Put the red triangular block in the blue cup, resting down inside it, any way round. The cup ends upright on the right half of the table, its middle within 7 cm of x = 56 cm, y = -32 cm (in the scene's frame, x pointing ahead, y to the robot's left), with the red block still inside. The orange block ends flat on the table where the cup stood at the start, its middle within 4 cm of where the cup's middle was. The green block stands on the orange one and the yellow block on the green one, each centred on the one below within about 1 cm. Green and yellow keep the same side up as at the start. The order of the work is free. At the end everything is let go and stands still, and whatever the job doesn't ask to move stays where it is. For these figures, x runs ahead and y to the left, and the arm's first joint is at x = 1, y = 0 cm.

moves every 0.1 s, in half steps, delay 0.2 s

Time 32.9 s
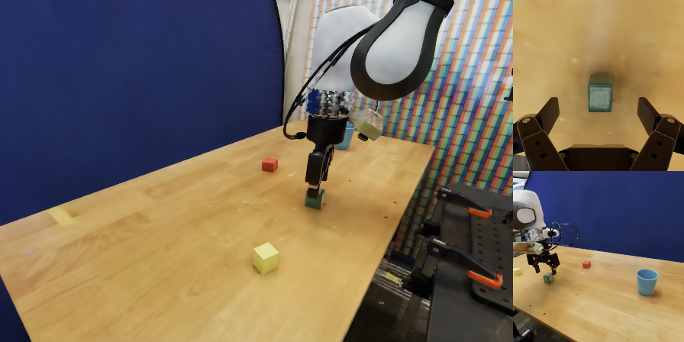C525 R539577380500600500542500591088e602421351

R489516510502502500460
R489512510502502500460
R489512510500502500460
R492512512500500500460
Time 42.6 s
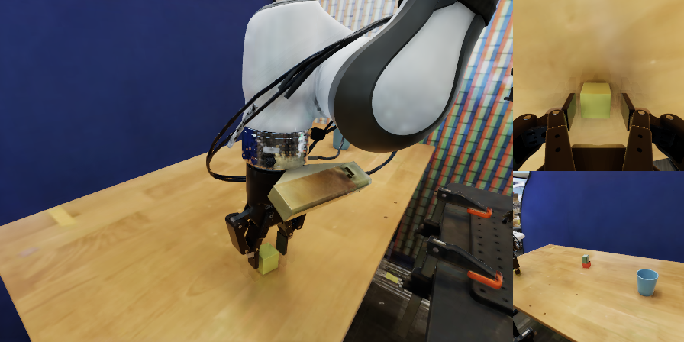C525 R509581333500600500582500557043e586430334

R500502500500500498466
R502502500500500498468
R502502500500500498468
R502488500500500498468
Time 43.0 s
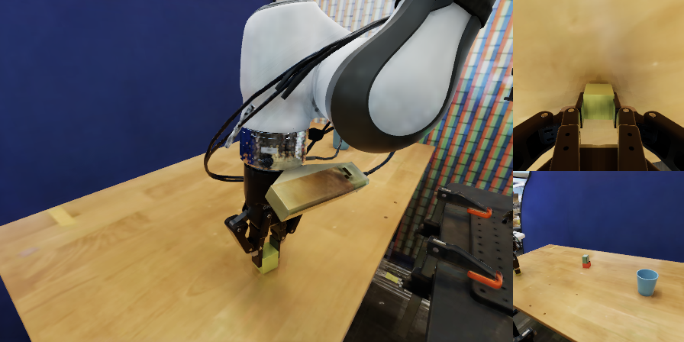C525 R508581334499600500582500557031e585430334

R502474500
R505454515
R507434531
R513420579500492500490
R519412623500484500490
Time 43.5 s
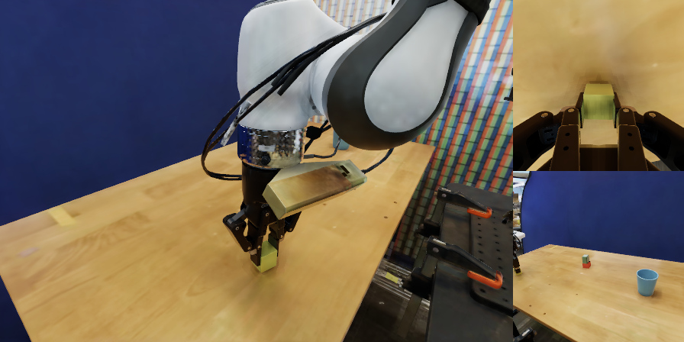C525 R507579335500600501583500556031e587429335

R525418660498474500490
R530428678498466498490
R532438679498462498490
R527446674496460499490
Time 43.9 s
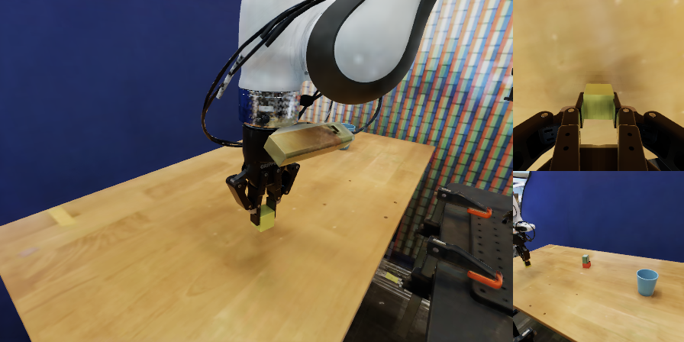C525 R508571352500600502579499562031e591426340

R522452667496460501490
R518454665494460501490
R515456664494460501490
R511460664494460501490
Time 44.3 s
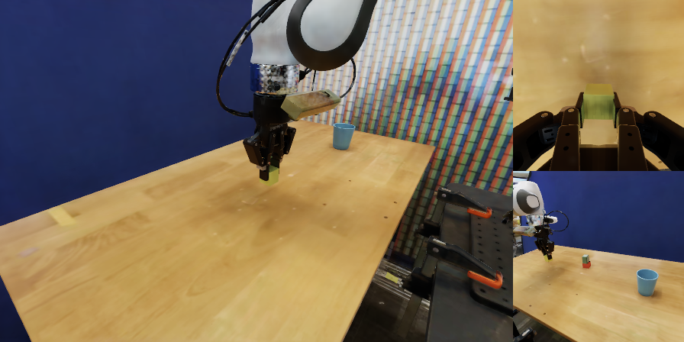C525 R512565382501600503567498575031e596424349

R506468655494462501490
R502478646494466501490
R496490624492474501490
R494500607492480501490
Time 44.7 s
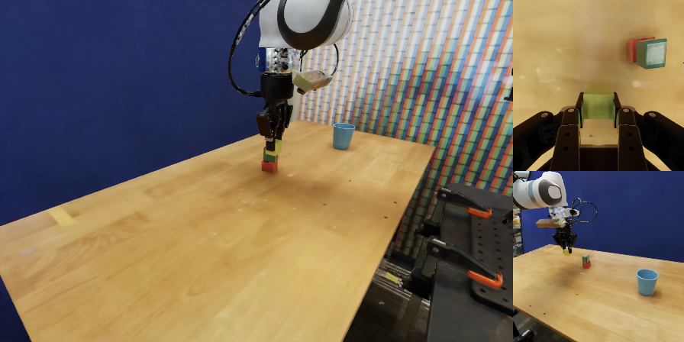C525 R515559409501600503552497585031e598426357

R491516577492486501490
R489526553494490503490
R486530525494494503490
R487526508494494503490
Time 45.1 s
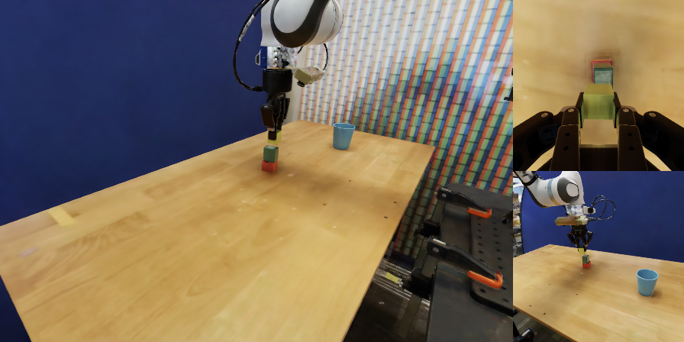C525 R517560427502600503545497589031e596430364

R488514500495496505490
R488502498495496505490
R491500497495496505490
R491500495495496505490
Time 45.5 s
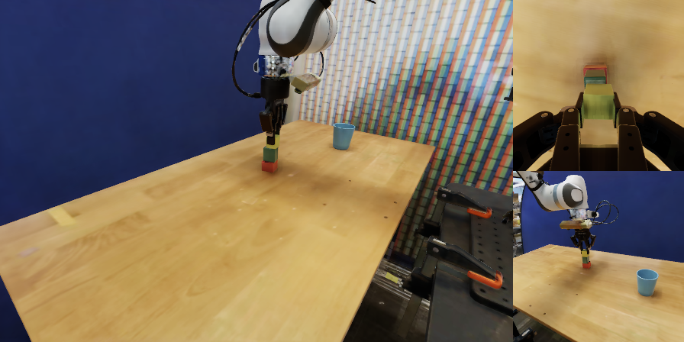C525 R516563428502600502545497589031e594433366

R493500495495496505490
R493500495495496505490
R493500497497496505490
R496498499
hold
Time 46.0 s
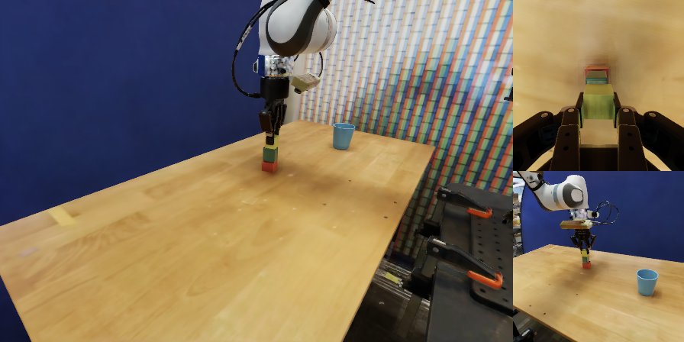C525 R515563428501600501544499590031e594433367

hold
hold
hold
hold
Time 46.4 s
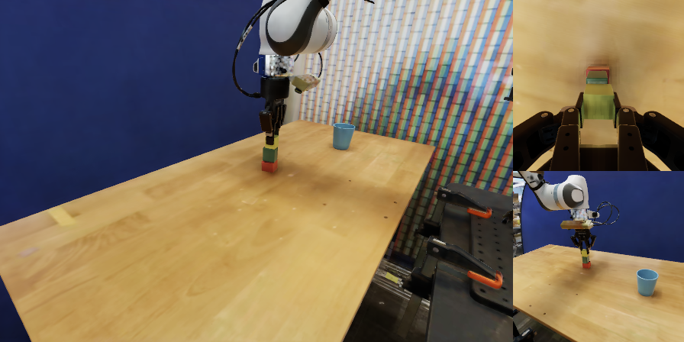C525 R515563428501600500543500590031e594433367

hold
hold
hold
hold
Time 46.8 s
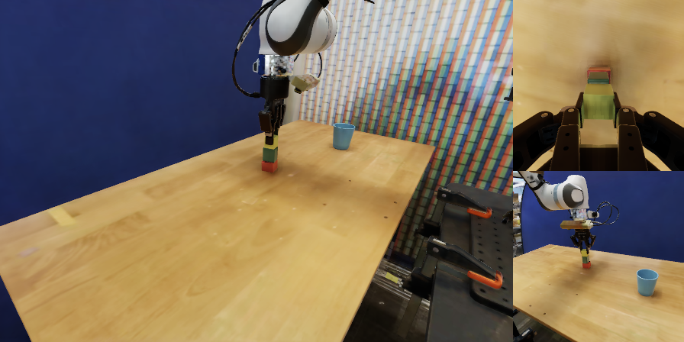C525 R515563428500600500543500590031e594433367

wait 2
R502500500500500500540
R502500500500500500540
R502496500500500500540
R502494498500500500540
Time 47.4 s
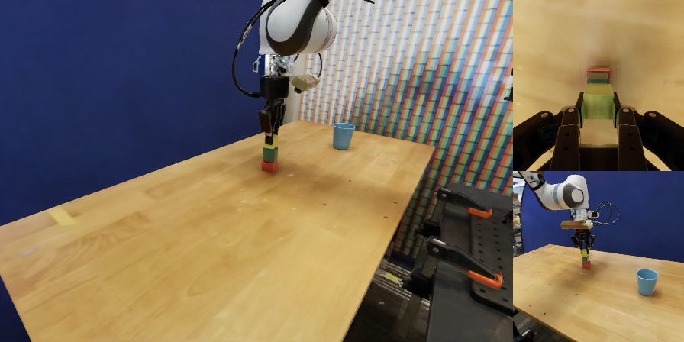C525 R515563428500600500543500590040e594433367

R502482498500500500538
R502470498500500500529
R504438497500500500519
R506410497500500498510
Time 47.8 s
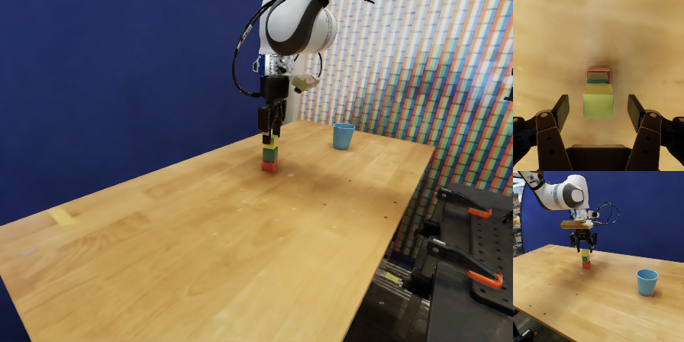C525 R515563428500600500543500590078e595433366

R522394484
R536390472
R550408461
R563428451
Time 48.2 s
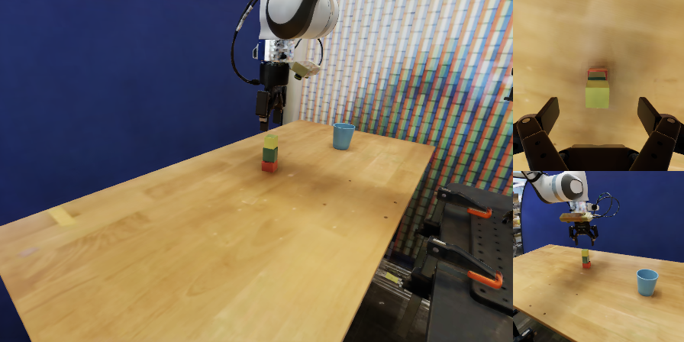C525 R514553429498600501543500590088e597430364

R561452453
R556468458
R541480469
R531486477
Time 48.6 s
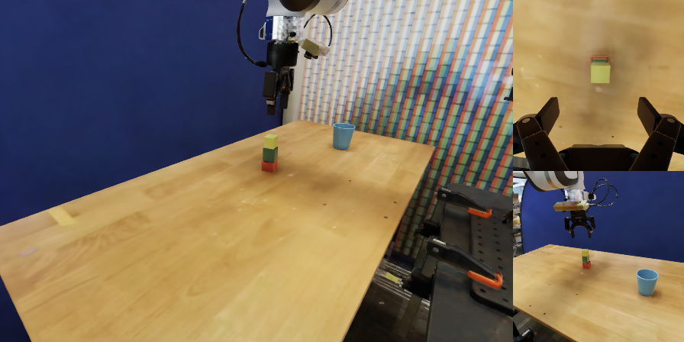C525 R518543425498600501543499591088e603423360

R524490484
R520490487
R518490487
R514488489
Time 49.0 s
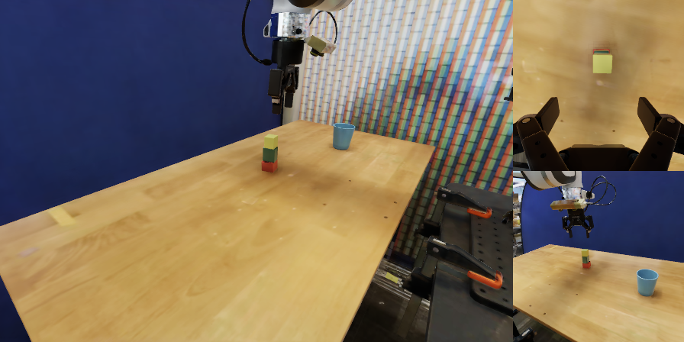C525 R521542423499600501543499591088e605422358

R511490492
R505494495
hold
hold
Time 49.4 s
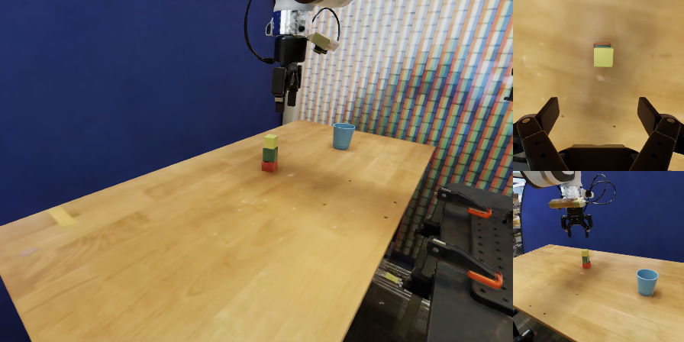C525 R523541422500600500543500590088e606421357

hold
hold
R498502502
R498502502
R496502503
R496502503
R496502503
R496502503
R496502503
R496502503
R496502503
R496502503
R496502503
R496502503
R496502503
R496502503
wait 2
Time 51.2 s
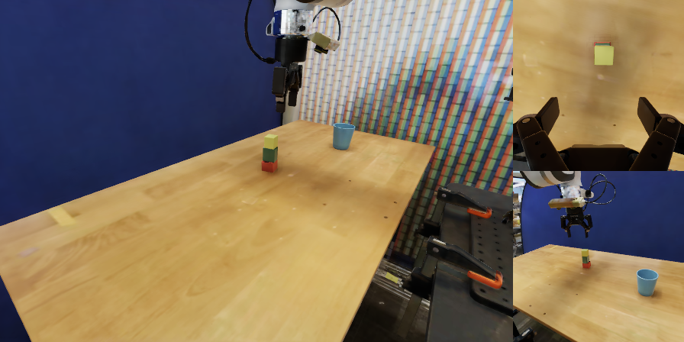C525 R523541422501600500543500590088e607421357

done
